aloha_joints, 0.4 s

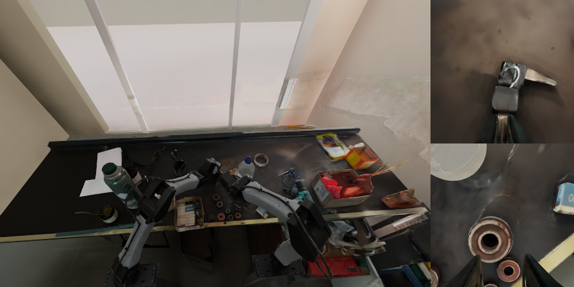R joints 37 89 61 -58 21 76, 258 -191 105, 27 -24 -93, -64 -77 1, 31. L joints -40 138 97 -8 -3 -4, 467 -69 14, 55 -38 -75, -57 -82 0, 8. Camera -91 -37 907, 67 -4 -74, -7 -100 0
[-0.696, 2.407, 1.695, -0.132, -0.059, -0.064, 0.08, 0.644, 1.549, 1.067, -1.009, 0.364, 1.319, 0.31]

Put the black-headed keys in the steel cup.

[-0.695, 2.348, 1.735, -0.211, -0.052, -0.052, 0.00, 0.644, 1.549, 1.067, -1.009, 0.364, 1.319, 0.31]
